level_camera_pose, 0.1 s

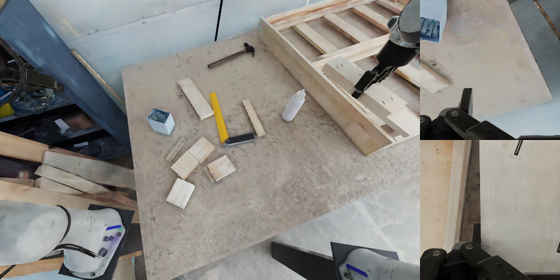R 506 442 413, 4 100 -8, -88 0 -48, 77. L -485 299 352, 7 88 48, -99 0 13, 88. Camera 684, -6 88 48, 100 7 0
R627610353504600492412500452077 L379575338507588548401500513088

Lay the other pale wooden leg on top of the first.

R639614362506599488412500453037
